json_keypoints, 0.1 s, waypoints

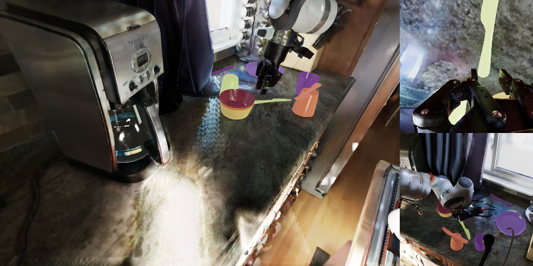R 544 -163 56, 11 14 -98, -81 59 0, 38. Camera 230 534 422, 51 -59 -63, -74 -67 2
{"arm": {"points": [530.9, -180.2, 174.0, 567.0, -179.9, 56.0, 520.3, -146.0, 55.9]}}

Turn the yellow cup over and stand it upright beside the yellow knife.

{"arm": {"points": [565.2, -204.3, 232.8, 620.8, -178.3, 121.9, 548.7, -140.3, 124.6]}}
